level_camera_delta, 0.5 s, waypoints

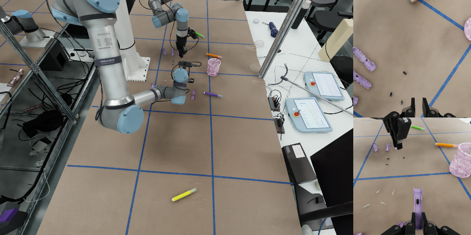R 64 931 945, 13 76 64, 98 0 -19, 16. L 41 907 1186, 0 100 0, 46 0 -89, 18. Camera 1005, 1 83 56, 100 -1 0

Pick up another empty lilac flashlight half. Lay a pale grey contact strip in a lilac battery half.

R517532412500510500485 L499507561500575500499
